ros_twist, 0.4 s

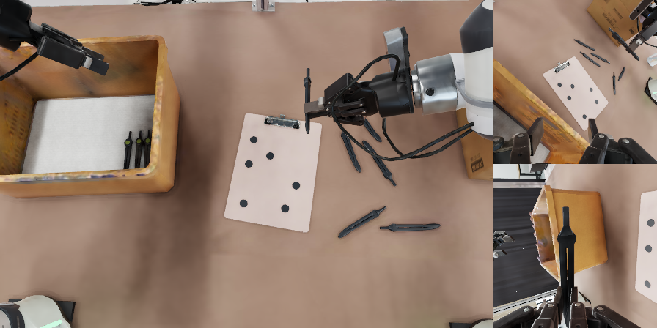R 436 -104 299, 0 91 -42, -10 -42 -90, 12. L 481 278 378, -1 -69 -72, -67 -53 52, 55. Camera 134 -24 853, 33 7 -94, 4 -100 -6

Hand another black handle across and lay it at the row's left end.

right_twist: {linear: {x: 0.039, y: 0.213, z: 0.088}, angular: {x: 0.74, y: -0.16, z: 0.02}}
right_gripper: {position: 0.000}
left_twist: {linear: {x: 0.022, y: -0.204, z: -0.019}, angular: {x: -0.89, y: 0.80, z: 0.44}}
left_gripper: {position: 0.056}
